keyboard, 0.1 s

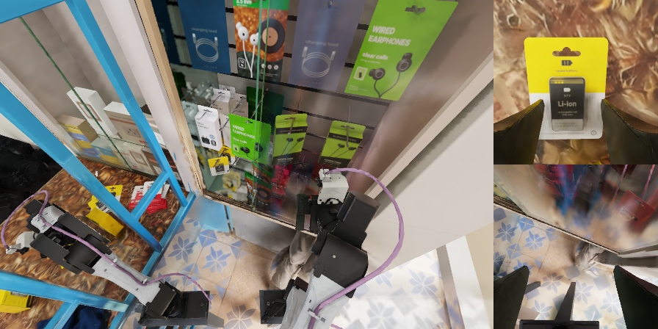R 177 563 274, -3 56 83, 100 1 2, 87. L -701 830 269, -45 86 -25, -52 -3 85, 58. Camera 866, -2 78 62, 100 3 0

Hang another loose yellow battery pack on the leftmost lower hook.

L> f1 x1
